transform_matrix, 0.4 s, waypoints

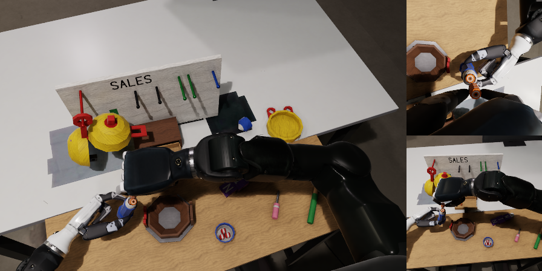R 399 148 236, -7 42 -91, 7 91 41, 12, tips -31 90 169, -32 129 175, -32 98 117, -52 101 114, -69 103 109. L 411 179 114, -10 -97 -22, 98 -13 14, 26, tips -7 88 173, -7 136 184, 6 98 122, 25 101 123, 44 103 122. Camera 141 72 862, 48 -13 -87, -25 -97 0
right matrix: -0.995 0.068 -0.068 0.399 0.034 0.908 0.417 0.148 0.090 0.412 -0.907 0.236; gripper: 0.012; thumb: -0.031 0.090 0.169; index: -0.032 0.129 0.175; middle: -0.032 0.098 0.117; ring: -0.052 0.101 0.114; little: -0.069 0.103 0.109
left matrix: 0.163 0.981 -0.101 0.411 0.199 -0.133 -0.971 0.179 -0.966 0.138 -0.217 0.114; gripper: 0.026; thumb: -0.007 0.088 0.173; index: -0.007 0.136 0.184; middle: 0.006 0.098 0.122; ring: 0.025 0.101 0.123; little: 0.044 0.103 0.122

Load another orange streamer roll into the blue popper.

right matrix: -0.996 0.057 -0.064 0.397 0.025 0.909 0.415 0.150 0.082 0.412 -0.907 0.230; gripper: 0.000
left gripper: 0.000; thumb: -0.007 0.087 0.173; index: -0.007 0.135 0.184
